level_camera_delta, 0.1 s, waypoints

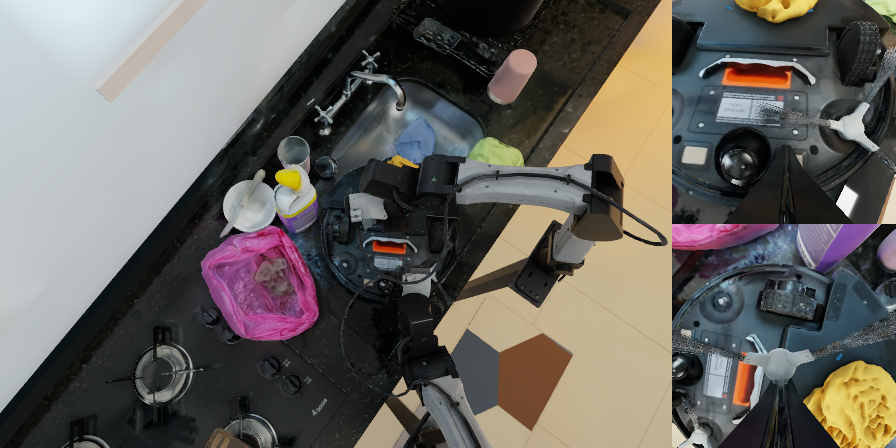R 92 851 243, -30 95 -3, -13 -1 99, 6. L 153 909 109, 0 69 72, 100 1 -1, 0. Camera 1135, 0 96 27, 100 0 0

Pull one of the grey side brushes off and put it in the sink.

R531500532496506501494 L501507495496500499500
